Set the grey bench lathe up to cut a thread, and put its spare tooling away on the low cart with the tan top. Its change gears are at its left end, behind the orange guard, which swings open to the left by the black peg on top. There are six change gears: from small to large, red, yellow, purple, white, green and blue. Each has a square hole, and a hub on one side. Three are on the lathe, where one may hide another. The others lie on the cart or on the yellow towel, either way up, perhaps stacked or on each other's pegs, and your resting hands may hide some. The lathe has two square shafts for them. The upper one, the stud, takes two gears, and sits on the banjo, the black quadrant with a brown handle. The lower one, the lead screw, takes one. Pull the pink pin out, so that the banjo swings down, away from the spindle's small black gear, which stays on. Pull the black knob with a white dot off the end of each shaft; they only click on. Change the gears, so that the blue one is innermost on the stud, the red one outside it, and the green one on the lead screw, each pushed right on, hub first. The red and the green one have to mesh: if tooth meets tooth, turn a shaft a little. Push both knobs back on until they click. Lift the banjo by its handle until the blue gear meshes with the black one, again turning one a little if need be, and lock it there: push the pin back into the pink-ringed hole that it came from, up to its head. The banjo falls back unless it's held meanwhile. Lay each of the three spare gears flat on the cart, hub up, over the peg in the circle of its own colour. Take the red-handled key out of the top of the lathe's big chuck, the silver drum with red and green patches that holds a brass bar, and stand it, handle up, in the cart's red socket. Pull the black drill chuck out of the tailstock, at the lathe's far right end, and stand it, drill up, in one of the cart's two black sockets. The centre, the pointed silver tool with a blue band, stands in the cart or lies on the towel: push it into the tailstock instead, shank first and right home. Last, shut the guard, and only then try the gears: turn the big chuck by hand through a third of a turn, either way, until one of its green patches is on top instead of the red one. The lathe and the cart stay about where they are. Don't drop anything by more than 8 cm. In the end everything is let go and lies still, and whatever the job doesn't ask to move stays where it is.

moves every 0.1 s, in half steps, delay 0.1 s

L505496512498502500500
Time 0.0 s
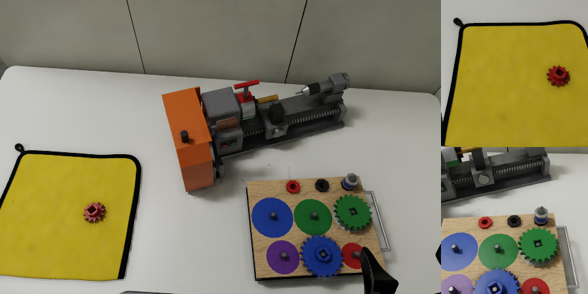C559 R558610279491550586600505508100 L411615284505564577600498496100

L509492524496504502500
L519488557492508502500
L528482587492512504500
L538486612492514502500
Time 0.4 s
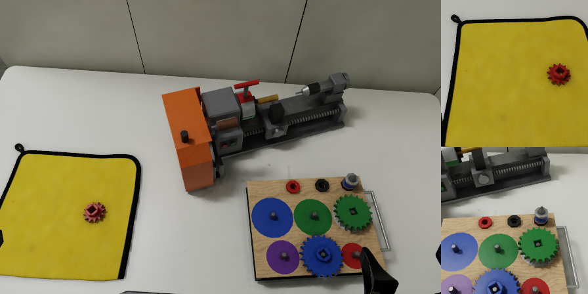C559 R558610279491550586600505508100 L412615289505568573600499494100

L540494624492514502500
L544506624490512502500
L546512620490512500500
L561506607490508496482
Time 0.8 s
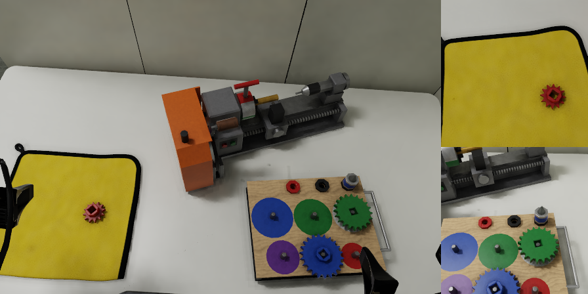C559 R558610279491550586600505508100 L417616305508574567599501488100

L571498597488508497482
L588492586488504497474
L602492579490504498482
L620498570492502498475
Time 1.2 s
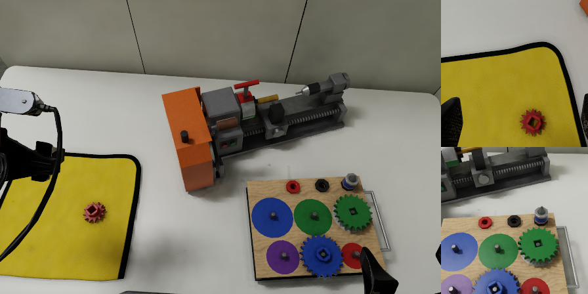C559 R558610279491550586600505508100 L428617320512580559598498483074

L629506564494502500482
L645512549498502500484
L654518538498502502491
L663524522502502500500
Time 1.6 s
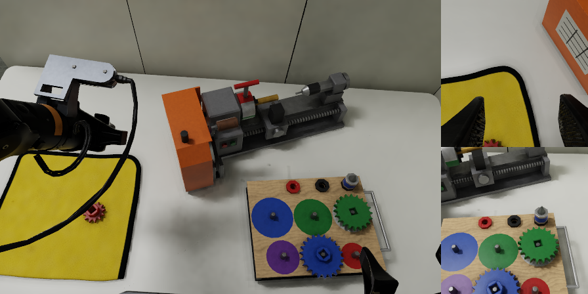C559 R558610279491550586600505508100 L453619332513583554598498480043

L665528510
L630526500504500500500
L594520493504500500500
L548510496
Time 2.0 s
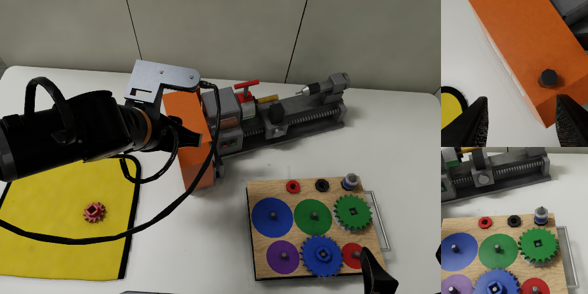C559 R558610279491550586600505508100 L478624334514582555597498478041

L520502499
L506500502
hold
hold
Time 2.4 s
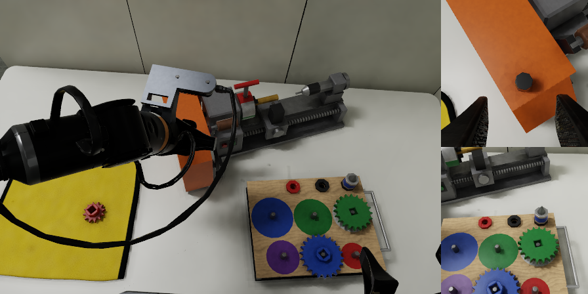C559 R558610279491550586600505508100 L482625333514582556598498478041

hold
hold
hold
hold
hold
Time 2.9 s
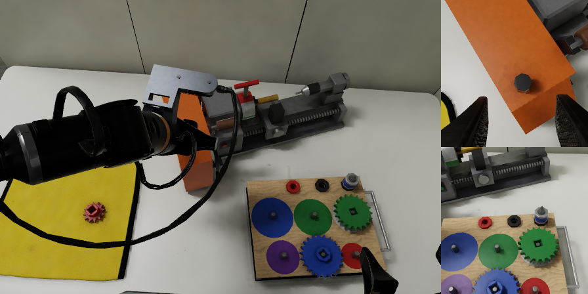C559 R558610279491550586600505508100 L482625333514582556598499478041

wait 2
L502506504
L502512508
L507528518502500498495
L509540528502500498495
L510546534502500496495
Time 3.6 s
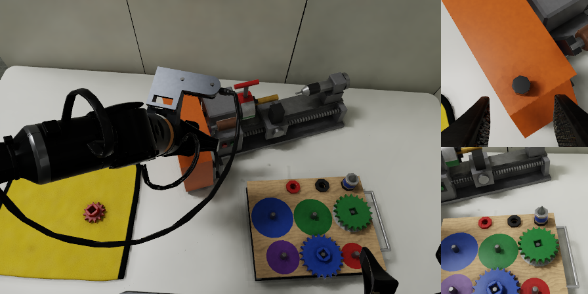C559 R558610279491550586600505508100 L483627334513582556598500478038

L508548532
L505536524
L501526518
L500514510
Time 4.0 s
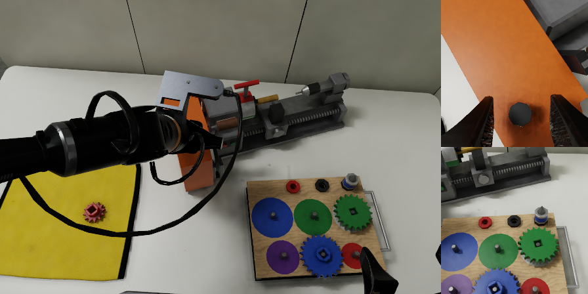C559 R558610279491550586600505508100 L484634339513581557598499479034

L498508506
L498506502500500500495
L498504502500500500495
L498504502500500500495
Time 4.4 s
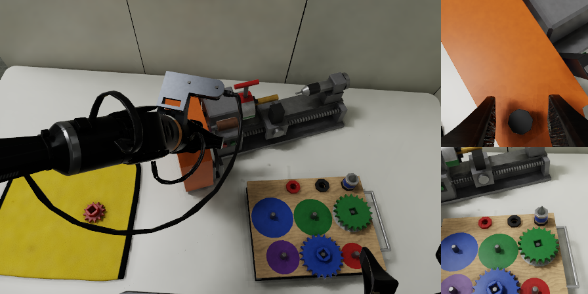C559 R558610279491550586600505508100 L484635340513581557598499479031

L498504502500500498495
L498502502500500498495
L498502500500500498495
L498504500500500498495
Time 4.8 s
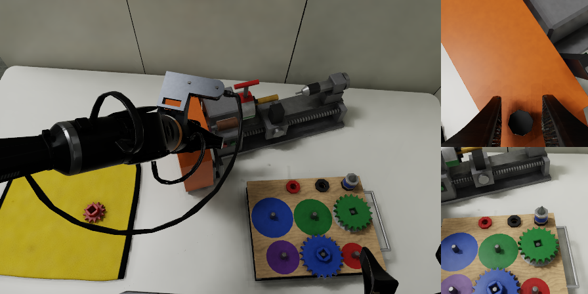C559 R558610279491550586600505508100 L484635340513581557598499479023

L498502500500500498495
L498504500500502500495
L498504500500502500495
L498502500500502500495
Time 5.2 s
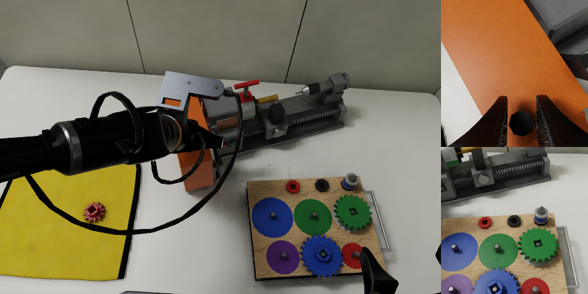C559 R558610279491550586600505508100 L484635341513581557598499479016

L500502500498502498495
L500502500498502498495
L500502500500502498495
L490502502500504498508
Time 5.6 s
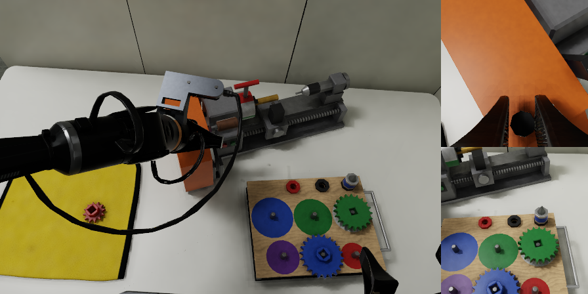C559 R558610279491550586600505508100 L484635341513581557598499479015

L480502507500508498500
L455504516500516500500
L433504525500522500500
L441504525500516500500
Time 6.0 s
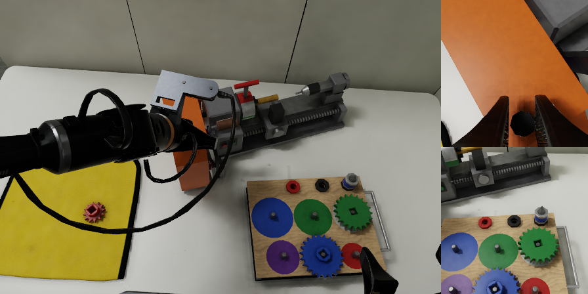C559 R558610279491550586600505508100 L481635341517581556596499472015

L436502535500514500500
L432502543500516500500
L444500539500516500500
L448500547502518498500
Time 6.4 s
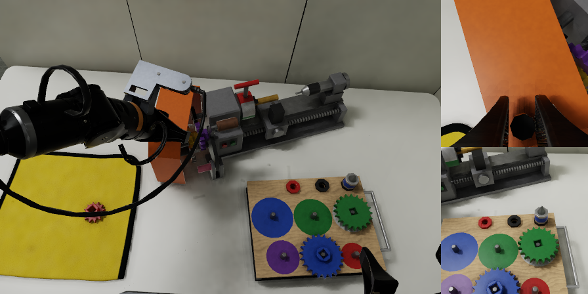C559 R558610279491550586600505508100 L471635347522582554593500462015

L449498555502520498500
L458498546502518498500
L461498556502518498500
L461496566502520498500
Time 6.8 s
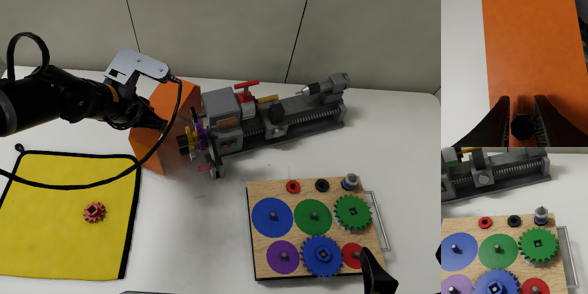C559 R558610279491550586600505508100 L464635354528582550588500452014

L469496560502518500500
L477496563502518500500
L480494573502520498500
L483494565502516498500
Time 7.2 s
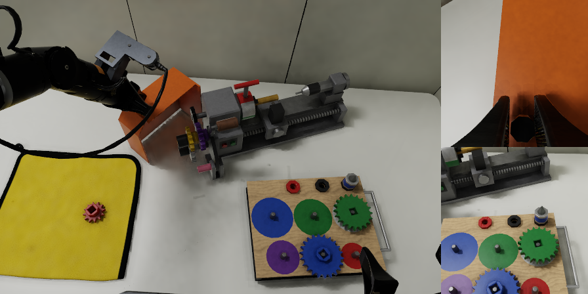C559 R558610279491550586600505508100 L459636363533582546581501441014

L491492569504516496500
L496492578504518496500
L499492566504514496500
L509490568502516496500
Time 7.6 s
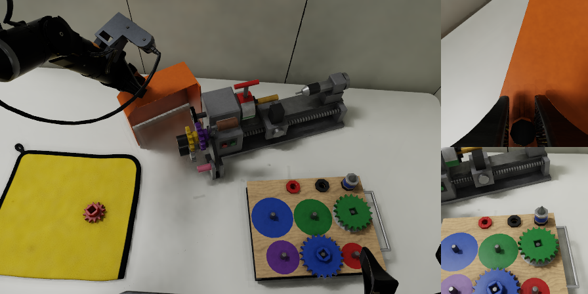C559 R558610279491550586600505508100 L458636374539582542573501432015

L513490567502516498500
L515490561502516498500
L517490551502514496500
L516490543502512496500
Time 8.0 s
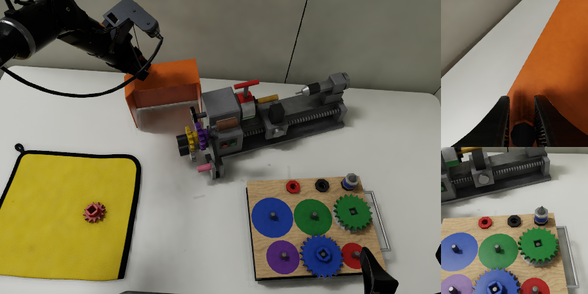C559 R558610279491550586600505508100 L460636384543582538566501425014

L516490537502510496500
L514490531502508496500
L511490525502506498500
L507490520
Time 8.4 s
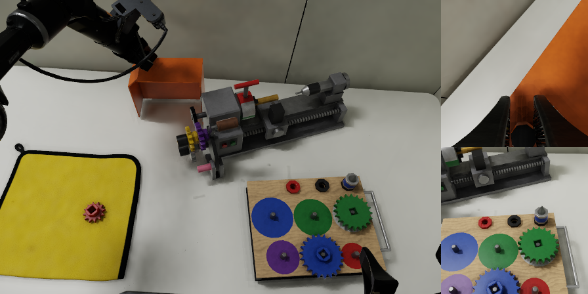C559 R558610279491550586600505508100 L463636390545582535561500421014

L505490518502504498500
L507490520
L507490522502504498500
L505490520
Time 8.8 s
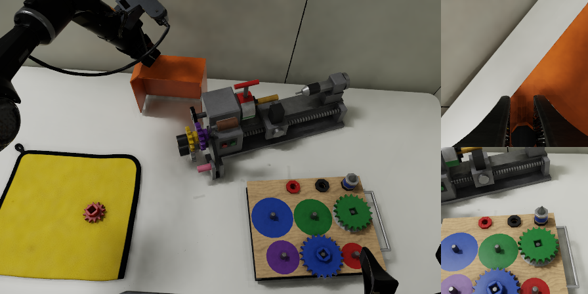C559 R558610279491550586600505508100 L465636392547582533558500418014

L501490514
L498490510
L496490508
L496490508
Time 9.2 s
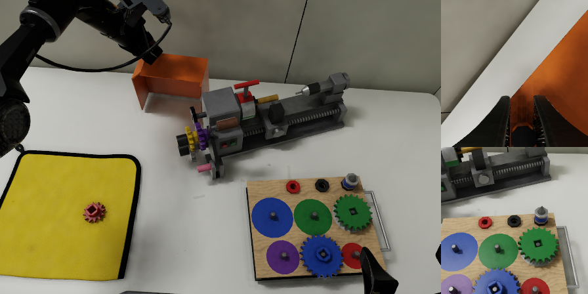C559 R558610279491550586600505508100 L466636393547582532556499417013

L496490508
L496490508
L496490508
L496490508
L496490508
L498492506
L498492506
L498492506
L498492506
L500492506
L500492506
L498492506
L498492506
L500492506
L500492506
L498492504
L498492504
L498492506
L500492504
L498492504
L498492504
L500496502502500498490
L500500500500500500490
L500500500500500500528
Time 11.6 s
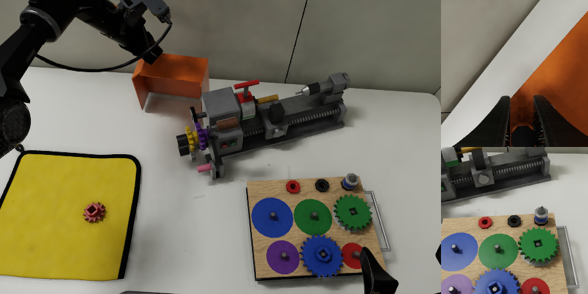C559 R558610279491550586600505508100 L466636394547582532557499418013

L500498500500500500528
L498500500500500500519
hold
hold
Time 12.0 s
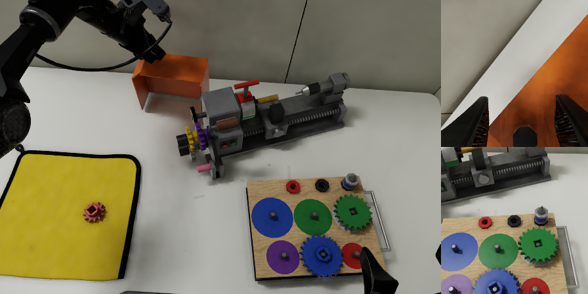C559 R558610279491550586600505508100 L466635394547582532557500418040

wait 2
L496494496
L492484492
L483462483500498502500
L475444473500496504500
L474450463502492508500
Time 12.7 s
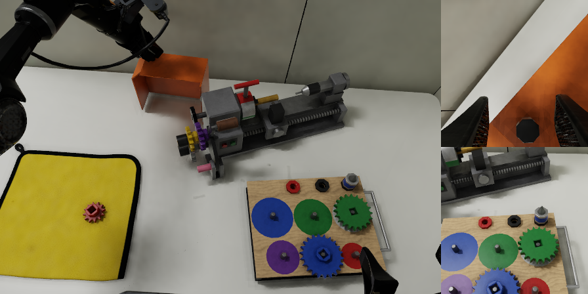C559 R558610279491550586600505508100 L464632393546582533558501418040

L474464459505488514500
L474486453509486518500
L479496449515484519500
L481506445521486521500
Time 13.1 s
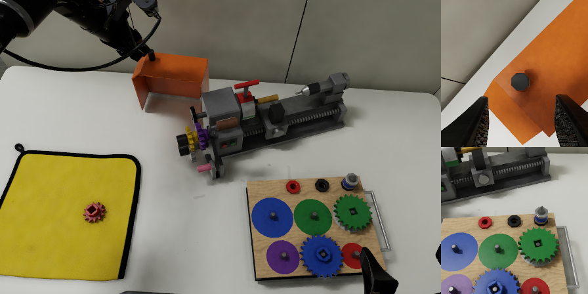C559 R558610279491550586600505508100 L459626387537584539563508423040

L479510447525488523500
L482518451531492523500
L486524453537496520500
L505524442541510514500
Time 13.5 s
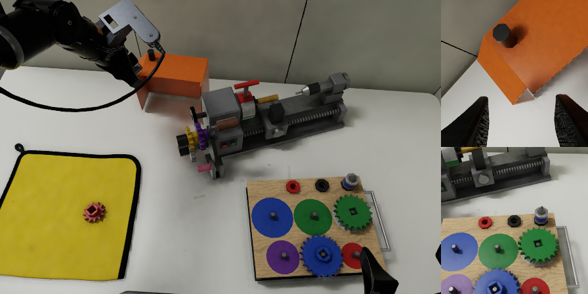C559 R558610279491550586600505508100 L454629377523582552565527429040

L525520431540520508500
L549518403536534496500
L568518383531544488500
L573520362523550483500
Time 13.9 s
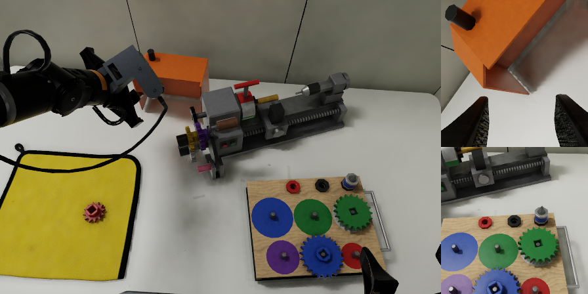C559 R558610279491550586600505508100 L457635364527571565556544429040

L559514389511540483500
L565518365503548480500
L573532352495550476500
L580548338489554473500
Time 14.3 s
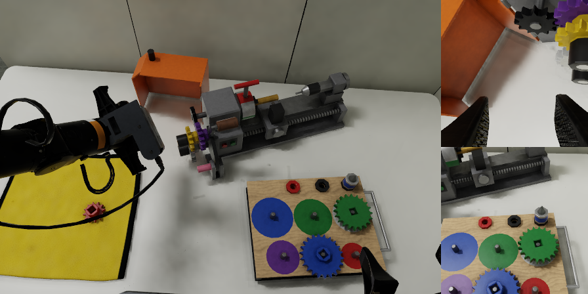C559 R558610279491550586600505508100 L466637346546564562543545422040

L577568404491540478493
L573580468493524486493
L554574507500510494500
L535558522
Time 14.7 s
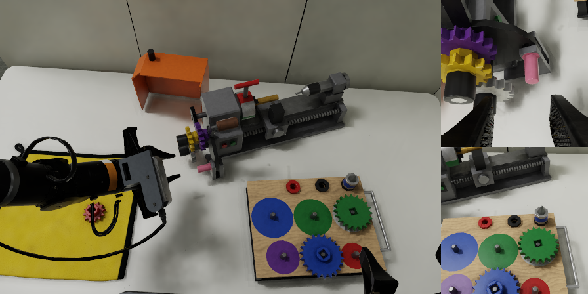C559 R558610279491550586600505508100 L478648327567560545527536411034

L521530517
L512512509
L508504502
L506502500
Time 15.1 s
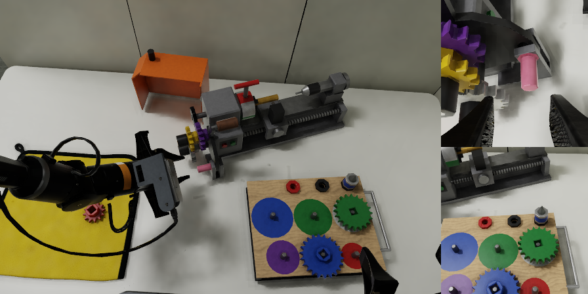C559 R558610279491550586600505508100 L482655330567559545527536411033

L506502498
L506502498
L504502498
L504502498
L506502498
L504502498
L504502498
L504502498
L504502498
L504502498
L504502498
L504502498
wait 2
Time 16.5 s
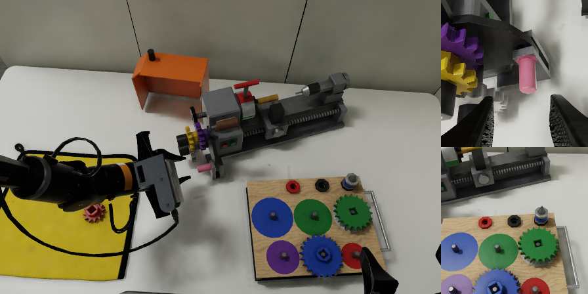C559 R558610279491550586600505508100 L483655330568559544527536411033

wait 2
L506506504
L512512505
L523524511
L529530513
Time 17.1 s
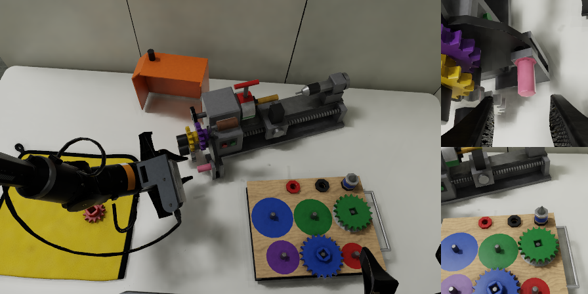C559 R558610279491550586600505508100 L484656330568559544527536411033

L527528513
L523522513
L519518513
L517514511
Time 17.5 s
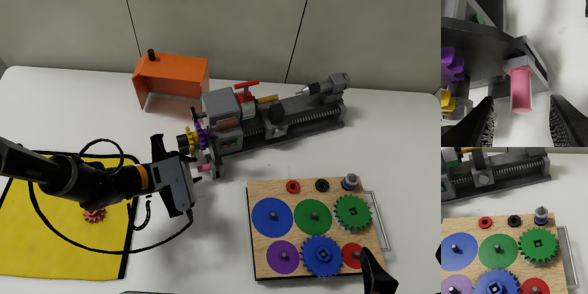C559 R558610279491550586600505508100 L488661332568559544527536411033

L514512509
L512510507
L508506506
L508506506
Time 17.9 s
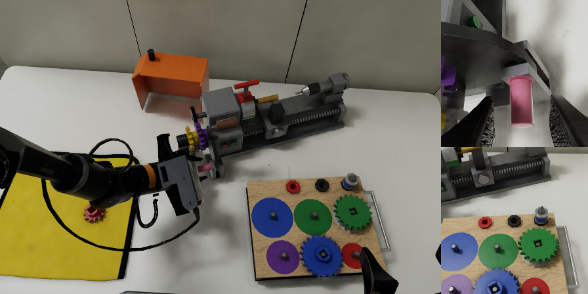C559 R558610279491550586600505508100 L491664334568559544527536411033

L510506508
L508506506
L504504504
hold
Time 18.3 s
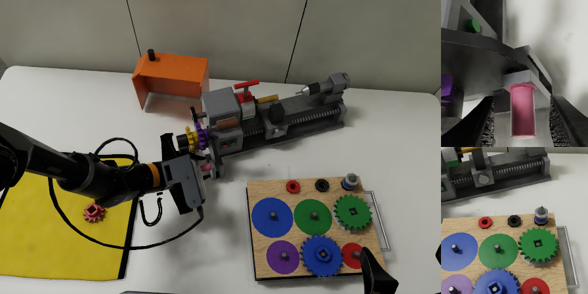C559 R558610279491550586600505508100 L492665335568559544527536411033

hold
hold
hold
L500500500498500500467
L500500500498500498467
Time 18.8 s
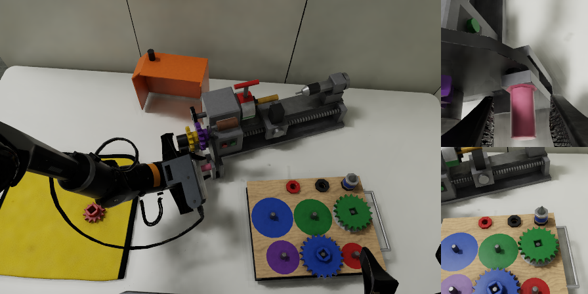C559 R558610279491550586600505508100 L492665335568559544527536411033

L498500498498500500483
L498500498500500500487
L498500500500500500487
L498500498500500500487
L494500498
L490500496
L472502491
L453504486
